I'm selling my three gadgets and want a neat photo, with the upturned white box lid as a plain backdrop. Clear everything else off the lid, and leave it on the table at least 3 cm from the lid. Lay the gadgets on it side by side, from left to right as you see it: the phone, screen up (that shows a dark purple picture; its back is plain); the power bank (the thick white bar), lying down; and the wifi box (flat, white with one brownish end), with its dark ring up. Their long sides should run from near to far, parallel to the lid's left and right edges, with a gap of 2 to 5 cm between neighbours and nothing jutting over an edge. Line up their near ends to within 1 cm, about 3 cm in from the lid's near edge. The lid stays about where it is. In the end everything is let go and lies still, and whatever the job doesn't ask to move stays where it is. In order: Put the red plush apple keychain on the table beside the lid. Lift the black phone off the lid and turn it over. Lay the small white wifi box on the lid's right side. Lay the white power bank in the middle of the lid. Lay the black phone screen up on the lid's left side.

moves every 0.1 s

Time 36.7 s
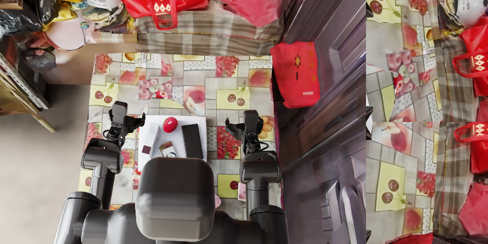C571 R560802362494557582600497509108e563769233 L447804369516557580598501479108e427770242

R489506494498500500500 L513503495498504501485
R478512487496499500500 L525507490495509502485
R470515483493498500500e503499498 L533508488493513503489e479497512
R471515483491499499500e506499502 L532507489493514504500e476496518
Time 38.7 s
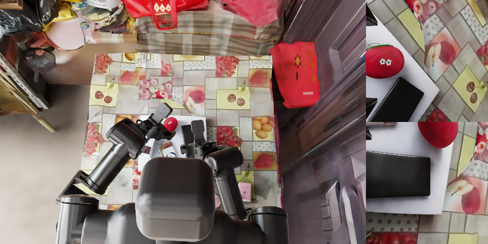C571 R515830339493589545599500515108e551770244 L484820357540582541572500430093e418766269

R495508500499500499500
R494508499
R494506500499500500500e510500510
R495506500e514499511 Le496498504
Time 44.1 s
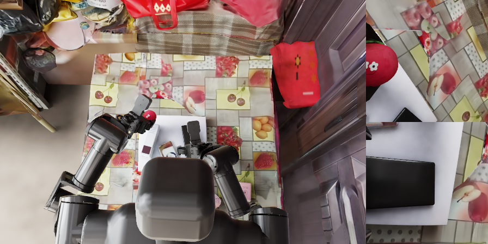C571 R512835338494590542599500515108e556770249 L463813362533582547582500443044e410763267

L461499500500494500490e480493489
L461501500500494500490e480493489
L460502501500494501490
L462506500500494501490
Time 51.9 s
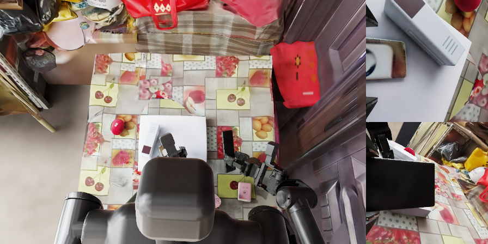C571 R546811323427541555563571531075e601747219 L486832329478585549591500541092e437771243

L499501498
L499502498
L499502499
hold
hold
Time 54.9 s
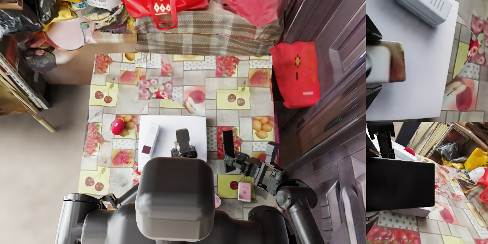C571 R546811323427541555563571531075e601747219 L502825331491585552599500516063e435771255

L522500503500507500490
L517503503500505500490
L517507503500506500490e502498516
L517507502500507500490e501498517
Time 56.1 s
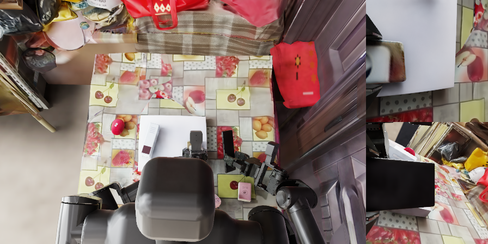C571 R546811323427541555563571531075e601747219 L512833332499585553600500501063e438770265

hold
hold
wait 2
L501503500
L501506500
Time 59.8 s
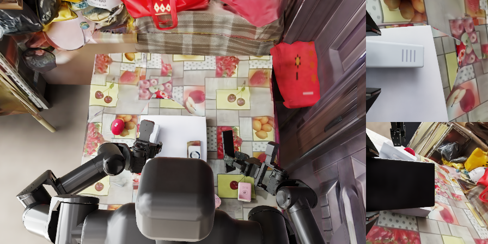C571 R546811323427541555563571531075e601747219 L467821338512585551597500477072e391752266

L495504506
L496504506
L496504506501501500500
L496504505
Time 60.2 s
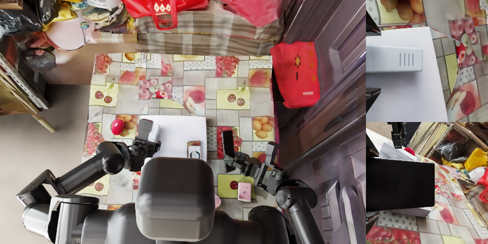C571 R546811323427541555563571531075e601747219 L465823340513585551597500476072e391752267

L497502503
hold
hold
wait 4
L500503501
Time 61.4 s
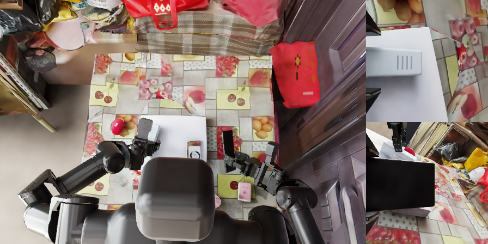C571 R546811323427541555563571531075e601747219 L465825342513585552597500476072e392752267

L502506503
L502506503
L502505502
L502505502
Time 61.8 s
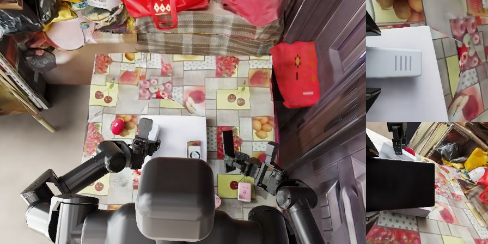C571 R546811323427541555563571531075e601747219 L465828343513585552597500476072e393753268

L502506503
L503506503
L503506503
L503506503
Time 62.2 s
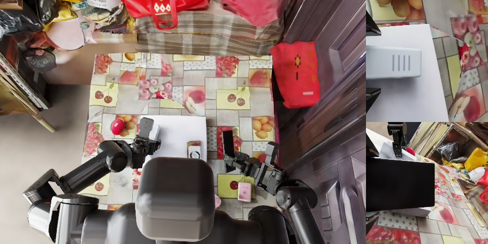C571 R546811323427541555563571531075e601747219 L465831344513585552597500476072e395754268

L502505502
L502503501500500500460
L502501500500500500460
L502500500500500500460
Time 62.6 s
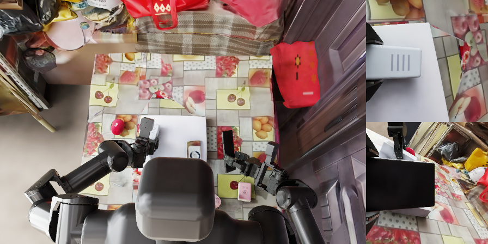C571 R546811323427541555563571531075e601747219 L466832345513585552597500476045e395755269

L501500500500500500460
L501500500500500500460
L501500500500500500460
L502488500500499500490
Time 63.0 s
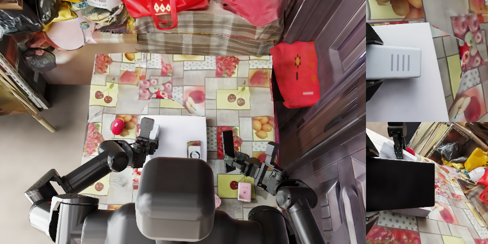C571 R546811323427541555563571531075e601747219 L466831344512585551597500476045e396755269

L504475499500498500490
L513470500501495499490
L520474499501493499490
L531483494500493498490
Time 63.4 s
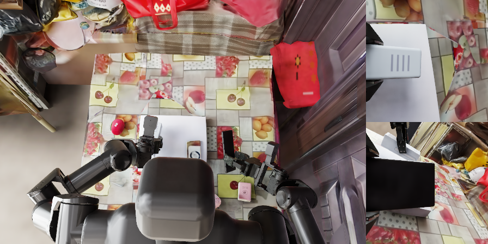C571 R546811323427541555563571531075e601747219 L469823343508585552599501483045e397756269

L533489494500493499490
L535496493500493499490
L533500492500494499490
L521501494500497499490
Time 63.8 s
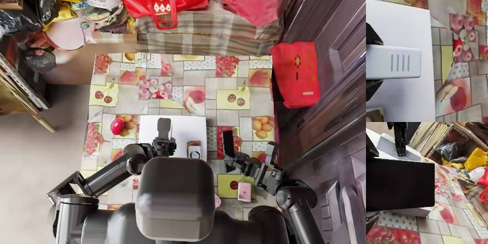C571 R546811323427541555563571531075e601747219 L483821340503585553600501493045e410763268

L515505496500497499490e518509491
L513508498500495500490e521510490
L515508495499496499490
L510506498500497499490
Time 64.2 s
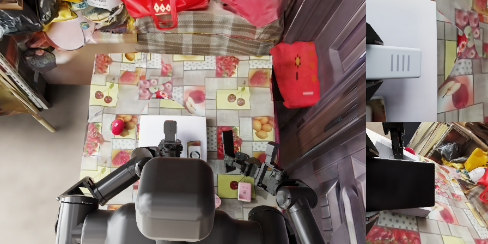C571 R546811323427541555563571531075e601747219 L488824339500585553600501498045e417766265

L507506498
L504507498500498500490
L503507499
L503506499
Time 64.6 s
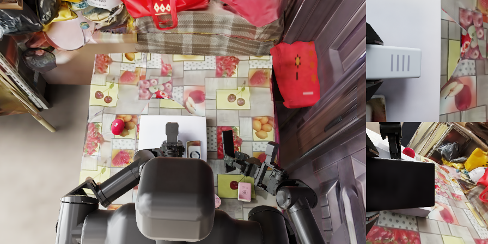C571 R546811323427541555563571531075e601747219 L490827338499585553600501500045e419767265

L503506500
L503506500
L502503500
hold
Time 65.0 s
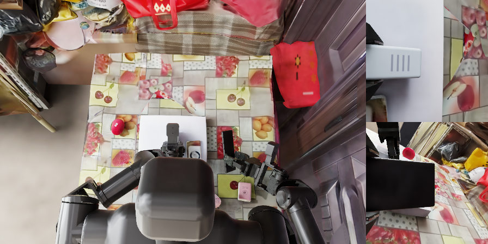C571 R546811323427541555563571531075e601747219 L490829338499585553600501500045e420767264

L501498500
L501498500
L501498500
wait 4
L500503501500498499490
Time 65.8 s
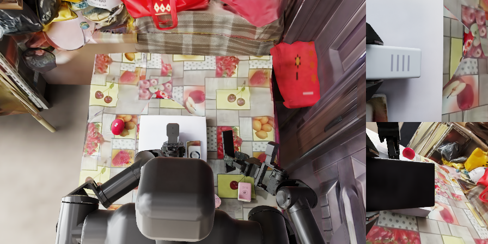C571 R546811323427541555563571531075e601747219 L490829338499585553600500501045e420767264

L500506501500497500490
L501508500500497500490
L501507499
L501504498499499500514
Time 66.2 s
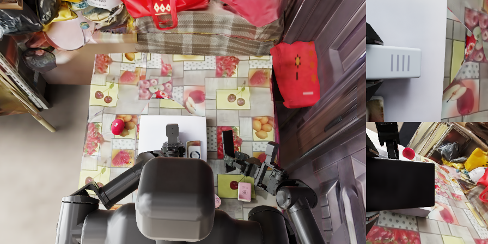C571 R546811323427541555563571531075e601747219 L490831339498585553600500505045e421768263

L501502499499500500511
L501501500500500500509
hold
hold
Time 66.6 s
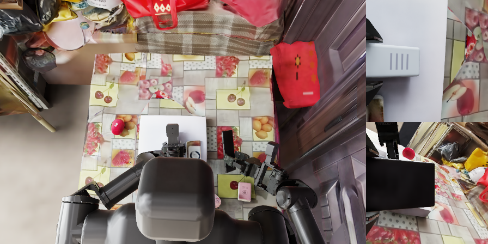C571 R546811323427541555563571531075e601747219 L490831339498585553600500505054e421768263

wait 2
L501488495
L501474492500500498500
L500476493500501490500
L499483495501502484500
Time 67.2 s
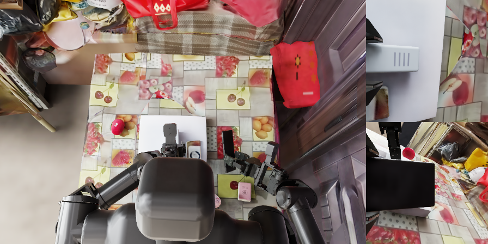C571 R546811323427541555563571531075e600747219 L492823336507585553599490503054e417767261

R488497499498499504490 L497487495501502482500
R476494498497499508490 L498488495500502481500
R469493498496498513490 L495489496500502482540
R467493498495498515490 L495488496500502482540
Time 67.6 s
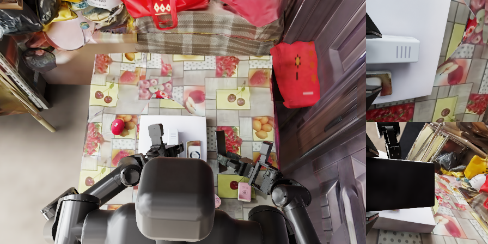C571 R538809322422534552554579529075e598749220 L492818335530580552594465500066e407764256

R469493499494498515490 L495488495500501483538e480491480
R468492498494498515490 L495489495500501483520e483491480
R469493498495498515490 L495490494500502482509
R468493498494498516490 L493490495500501482500
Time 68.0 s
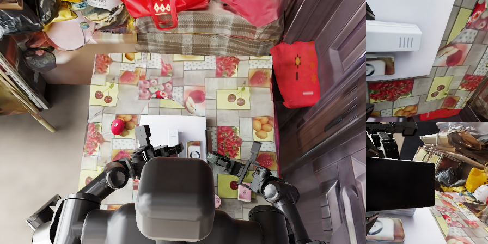C571 R524805322414518547532592522075e592755224 L492812332556566550578437496104e398759249

R468493498494498516490 L494490495500501482500
R468492498495497516490 L494490495500502482500
R468493498494497515490 L493491495500502483500
R468493499494498515490 L493491495500501483500
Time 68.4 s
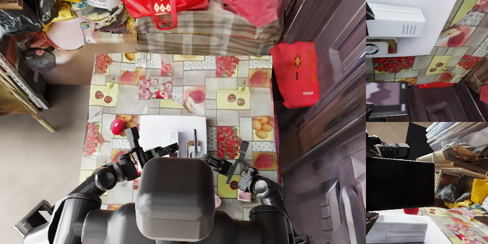C571 R511802321410502543509598515075e585760228 L492806330574547548556418494104e392755245

R468492498494498515490 L494491495500501483500
R471494497495498514490 L494493495500502485500
R481496499497498509490 L495497497499501491500
R484497499497499506490 L496498497499501492500
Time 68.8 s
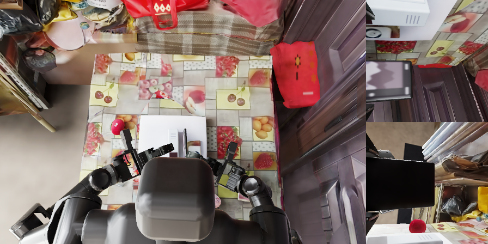C571 R501800321409489541493599510075e579764232 L490802329583531546538408493104e390753244

R485496500498499506490e487505502 L497495497500501490500
R485496498498499505490 L496498497500501492500
R489497499499500503490 L497498497500501494500
R493498499 L497499498499501497500
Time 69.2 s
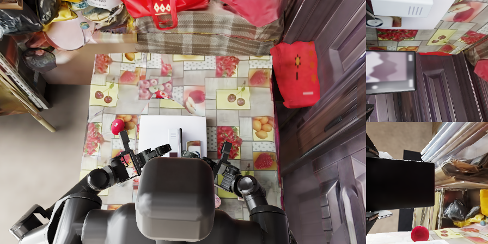C571 R496799320410485541487599508075e575766232 L490800328587521545527404492104e390753244

R496500499 L497498498499501496500
L497495498500501494500e502501496
L497495497500501494500e503502496
L498495497500500493500
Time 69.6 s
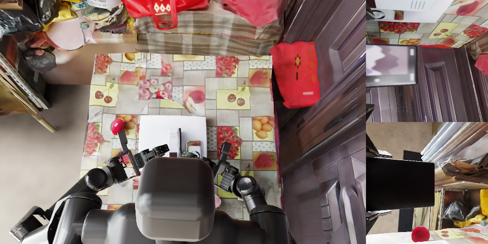C571 R496799320410485541487599508075e575766232 L489798327589513544518402492104e391753243

Re505499503 L498496497500500494500
Re506499503 L498499498
hold
hold
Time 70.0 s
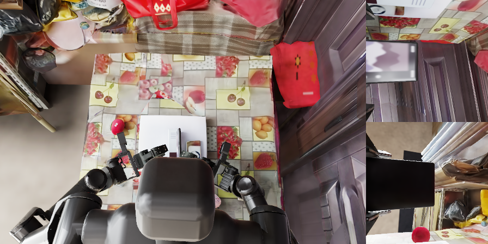C571 R495799320410485541487599508075e576765233 L489797326589510544514401492104e391754242

hold
L507501504500499499500
L514502507500498498500
L516501508
L512501506500499500500
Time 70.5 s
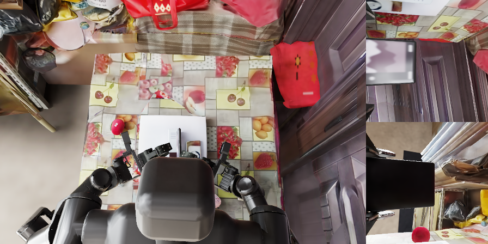C571 R495799320410485541487599508075e576765233 L493798328589508546513401493104e395757243

L509501506
L508501504
L507501504
L508501504500499500500
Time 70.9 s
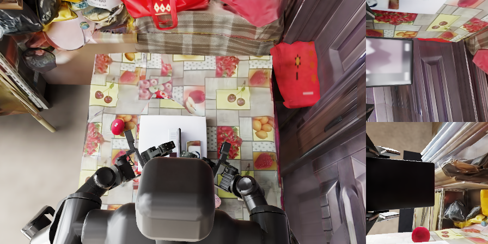C571 R495799320410485541487599508075e576765233 L496798330588508546513401493104e397758244

L508501504
L508500503
L504500502
L502500501501500500460
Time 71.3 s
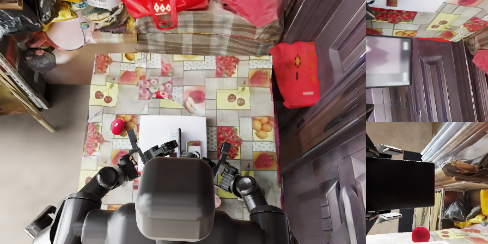C571 R495799320410485541487599508075e576765233 L498798331588508547513401493100e399760245

L501501501501500500460
L501500501500500500460
L501500500500500500460
L501500500500500500460
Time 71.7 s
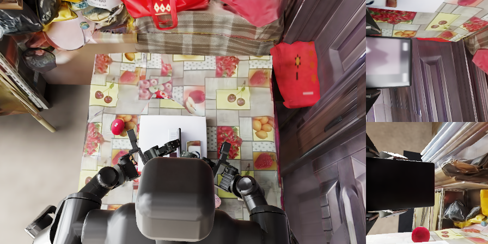C571 R495799320410485541487599508075e576765233 L498798331588508547513401493075e399760245

L501500500500500500460
R500500500500500501524 L501500500500500500460
R500500500500500501524
R500500500500500500521
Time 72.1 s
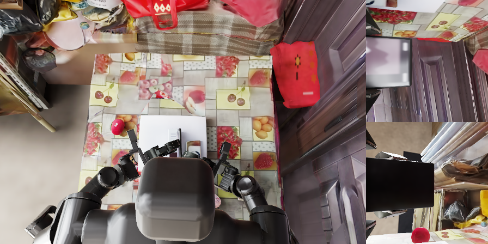C571 R496799320410484541486599508091e576765233 L498798331588508547513401493075e399760245

R500500499500500500507
R512502494
R524505489500500498500
R527508492500501489500 L490503505500500506490
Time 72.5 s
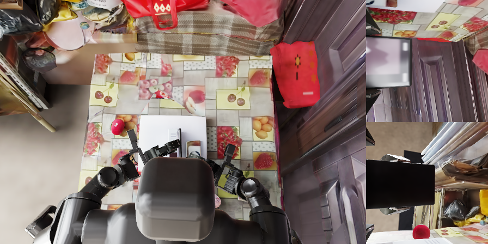C571 R501800318410488541490599508098e580763231 L498799331588510547514401493075e399759245

R522505496502501483500 L480506510499500512490
R519502499503501482500 L476505512499500516490
R517503500502502482500 L479504510499500518490
R517503501503502482509 L481505508499500519490
